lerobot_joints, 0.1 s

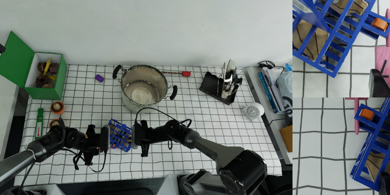R joints 30 84 -31 64 33 -112, 189 -70 86, 7 61 -79, 100 -7 3, 9. L joints -41 82 -41 -29 38 72, 167 60 97, 2 -40 -92, -100 5 -4, 25. Camera -1 12 864, 44 -19 -88, -10 -98 16
{"right_j1.pos": 30.4, "right_j2.pos": 84.3, "right_j3.pos": -30.6, "right_j4.pos": 64.3, "right_j5.pos": 33.4, "right_j6.pos": -111.6, "right_grip.pos": 9, "left_j1.pos": -41.1, "left_j2.pos": 81.7, "left_j3.pos": -40.8, "left_j4.pos": -28.6, "left_j5.pos": 37.8, "left_j6.pos": 71.7, "left_grip.pos": 25}

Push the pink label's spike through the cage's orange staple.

{"right_j1.pos": 30.2, "right_j2.pos": 85.0, "right_j3.pos": -29.7, "right_j4.pos": 62.3, "right_j5.pos": 34.2, "right_j6.pos": -110.4, "right_grip.pos": 8, "left_j1.pos": -40.5, "left_j2.pos": 82.0, "left_j3.pos": -40.6, "left_j4.pos": -27.8, "left_j5.pos": 42.6, "left_j6.pos": 72.1, "left_grip.pos": 0}
